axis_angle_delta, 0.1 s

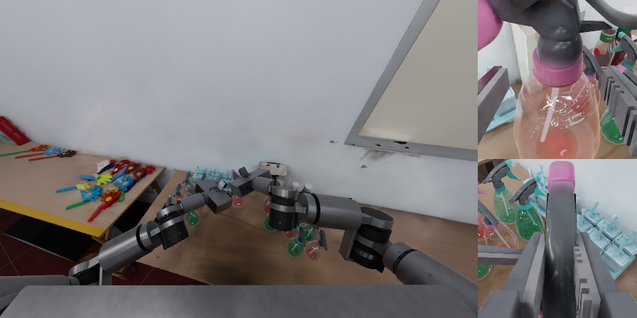R 529 4 389, 69 45 -57, 55 -84 1, 12. L 505 24 352, 63 -68 -37, -73 -68 0, 47. Base. Camera 77 0 895, 75 0 -66, 0 -100 0

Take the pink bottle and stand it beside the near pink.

right position: -0.2 -0.1 -0.4; rotation: -0.23 0.95 -0.19 0.3; gripper: 0.0
left position: 0.4 -0.3 0.1; rotation: 0.24 -0.95 -0.23 0.7; gripper: 4.6
base: 0.0 0.0 0.0
